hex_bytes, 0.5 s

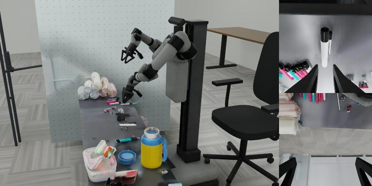R -110 497 2040, -53 83 -20, 33 -2 -94, 89. L -114 796 1998, -38 92 -5, 24 5 -97, 22. Camera 826, 0 34 94, 100 0 0

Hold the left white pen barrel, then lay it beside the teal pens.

80080080080080080001E8027FE844808800817BFB
